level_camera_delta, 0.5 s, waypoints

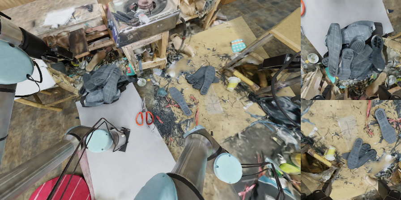R 410 325 229, 8 88 46, -98 0 17, 88. L -428 324 336, -3 93 36, -100 -5 4, 88. Camera 802, -9 93 36, 100 9 0

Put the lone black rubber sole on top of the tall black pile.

L354476398480477494500
